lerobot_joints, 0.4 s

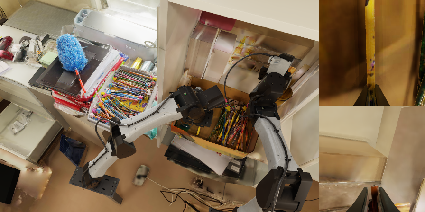R joints 11 100 86 22 37 -18, 532 -313 408, 88 -45 12, -47 -86 21, 11. L joints -53 126 144 -84 -4 -49, 305 -73 236, 30 -28 -91, -10 -96 26, 6. Camera -97 -2 962, 50 13 -86, 28 -96 2
{"right_j1.pos": 10.9, "right_j2.pos": 99.5, "right_j3.pos": 86.4, "right_j4.pos": 22.1, "right_j5.pos": 37.4, "right_j6.pos": -17.5, "right_grip.pos": 11, "left_j1.pos": -52.9, "left_j2.pos": 126.3, "left_j3.pos": 144.2, "left_j4.pos": -84.0, "left_j5.pos": -3.8, "left_j6.pos": -48.6, "left_grip.pos": 6}

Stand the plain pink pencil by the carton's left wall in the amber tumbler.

{"right_j1.pos": 10.9, "right_j2.pos": 99.5, "right_j3.pos": 86.3, "right_j4.pos": 22.1, "right_j5.pos": 37.4, "right_j6.pos": -17.5, "right_grip.pos": 0, "left_j1.pos": -52.7, "left_j2.pos": 127.8, "left_j3.pos": 145.1, "left_j4.pos": -83.6, "left_j5.pos": -4.7, "left_j6.pos": -49.1, "left_grip.pos": 0}
